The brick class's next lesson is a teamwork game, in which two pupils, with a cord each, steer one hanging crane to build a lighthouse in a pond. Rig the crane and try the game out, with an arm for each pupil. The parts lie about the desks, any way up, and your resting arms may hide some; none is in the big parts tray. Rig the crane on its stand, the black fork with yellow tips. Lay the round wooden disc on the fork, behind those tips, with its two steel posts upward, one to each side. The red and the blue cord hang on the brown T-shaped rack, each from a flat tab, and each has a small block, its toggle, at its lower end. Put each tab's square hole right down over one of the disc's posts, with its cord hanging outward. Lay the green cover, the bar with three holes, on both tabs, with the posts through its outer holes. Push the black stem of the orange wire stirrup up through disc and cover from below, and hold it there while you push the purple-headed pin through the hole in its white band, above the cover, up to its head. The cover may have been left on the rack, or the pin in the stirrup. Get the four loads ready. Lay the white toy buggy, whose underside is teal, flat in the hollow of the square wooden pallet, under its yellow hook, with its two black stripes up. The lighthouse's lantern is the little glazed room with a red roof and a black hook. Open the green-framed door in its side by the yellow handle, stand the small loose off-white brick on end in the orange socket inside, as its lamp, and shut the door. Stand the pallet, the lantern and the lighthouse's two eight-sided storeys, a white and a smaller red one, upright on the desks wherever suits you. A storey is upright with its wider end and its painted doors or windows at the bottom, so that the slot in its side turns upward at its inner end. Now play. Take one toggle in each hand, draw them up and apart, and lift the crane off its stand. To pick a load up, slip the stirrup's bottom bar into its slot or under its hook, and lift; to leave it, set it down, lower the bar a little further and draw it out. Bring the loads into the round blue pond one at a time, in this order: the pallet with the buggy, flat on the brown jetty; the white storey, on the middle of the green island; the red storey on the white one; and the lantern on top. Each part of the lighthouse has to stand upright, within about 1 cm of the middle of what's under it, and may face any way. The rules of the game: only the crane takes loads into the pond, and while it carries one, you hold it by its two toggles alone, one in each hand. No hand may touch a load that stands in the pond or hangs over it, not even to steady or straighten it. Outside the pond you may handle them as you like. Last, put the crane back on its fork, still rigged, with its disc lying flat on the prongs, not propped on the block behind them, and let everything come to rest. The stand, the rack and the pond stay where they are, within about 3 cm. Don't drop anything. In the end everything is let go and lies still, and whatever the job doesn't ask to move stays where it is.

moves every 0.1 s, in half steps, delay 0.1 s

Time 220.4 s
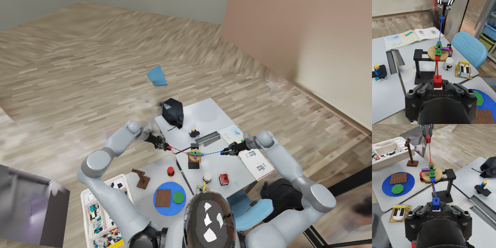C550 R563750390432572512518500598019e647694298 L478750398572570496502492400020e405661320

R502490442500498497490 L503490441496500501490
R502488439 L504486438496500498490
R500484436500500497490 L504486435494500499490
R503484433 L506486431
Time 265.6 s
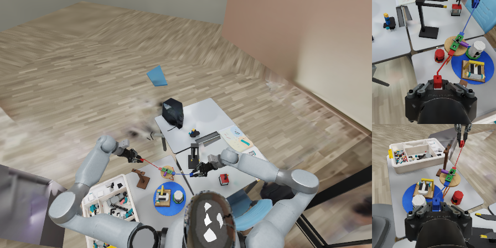C550 R510767362430571495490497599020e635689317 L430767388548587509517501402020e383691291

R495520504 L494518515499502506490
R498516504498500501490 L492514512499502506490
R498514504 L494512512499502506490
R498514504498498501490 L496510511498502507490
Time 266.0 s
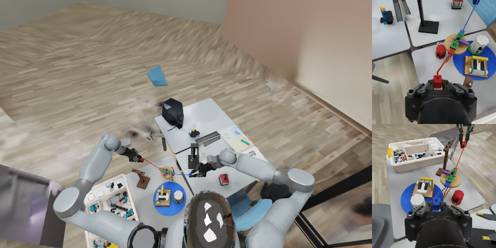C550 R509771363429570493489498599020e633691319 L429771390544590507515500401020e384691296

R497512503 L496510508498502507490e507486518
R498512504e495516504 L496508508e506486513
R497510503498498501490e495518504 L493506511501502507490
R497508503497498503490 L493506511499504511490
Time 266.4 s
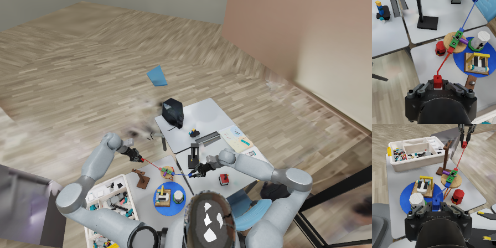C550 R509773363429570492488499599020e632693320 L427774390540591505514499401020e385689299

R497504503 L500500510501502507490
L499496506
L497496503
L498496504
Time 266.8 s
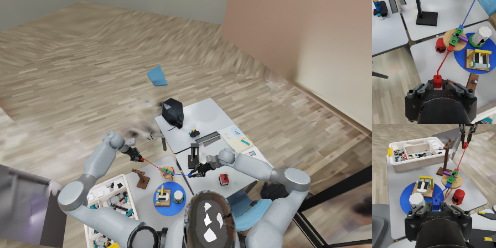C550 R509774364429570491487499599020e632694320 L428774391538593504512500401020e386689300

L498498504
L498498504
L498496504
L498496504
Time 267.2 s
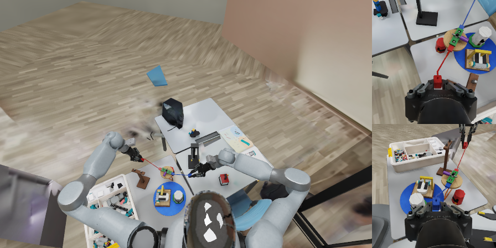C550 R509774364429569491487499599020e632694321 L428774391538593504512500401020e386689300

L498498504
L498498504
L498496504
L498496504
L498498504
L498498504
L498496504
L498496504
R503498503 L499496506
R504498505 L501494507
R507494515500498500490 L504490515
R509492521 L508488522
R514492533 L511490530
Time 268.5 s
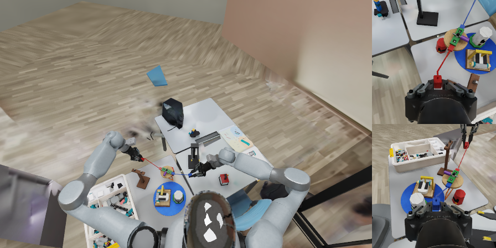C550 R510773365429569490486500599020e631694321 L428773393537593504512500401020e387689302

R515494534 L512492534
R515496537 L512494537e519484536
R513498538 L512496537e521482535
R513496536 L506496533
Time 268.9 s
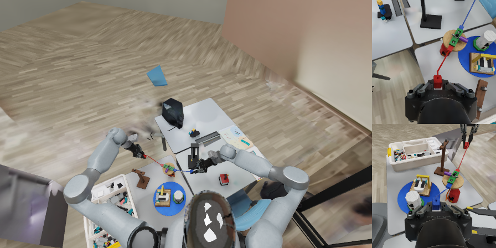C550 R512773371429569490486500599020e630693322 L432773399538593504512499401020e390687308

R512496531 L507494531
R509490521e498508501 L504490520
R504486512e502506499 L502486512
R501482504 L499480506
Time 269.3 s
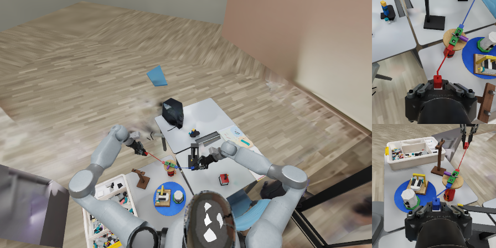C550 R514771376429569490486499599020e629694323 L432772402537593504512499401020e392686311

R503482500 L501474507
R501476502 L499472506e504476502
R501472502 L499472506e504474502
R501472502 L498474504
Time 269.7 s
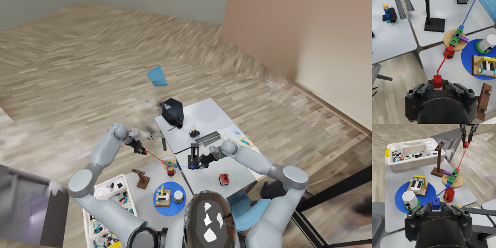C550 R514767376429569490486500599020e630692323 L432766403538593504513500401020e392683311

R501472502 L500474503
R501478502 L501478504
R503484503 L499484506
R501492502 L499490506
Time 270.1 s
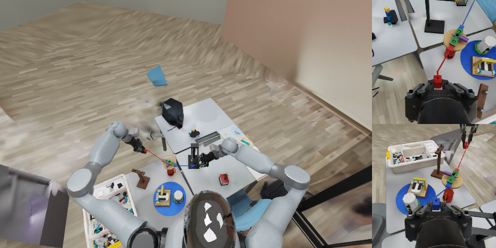C550 R514764376429569490486500599020e630691322 L433764403538593504512499401020e392681311

R501494502 L499492506e504486502
R501496502 L499494506e504488502
R501496502 L497496505
R501496502 L498498504
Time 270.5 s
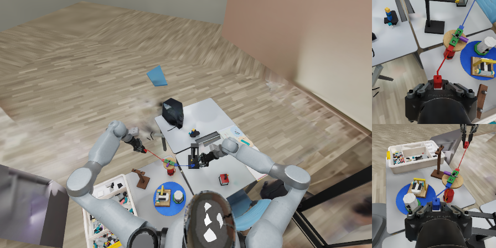C550 R514763376429569490486500599020e630691322 L433763403538593504512499401020e393680311

L498498504
L498498504
L498498504
L498498504
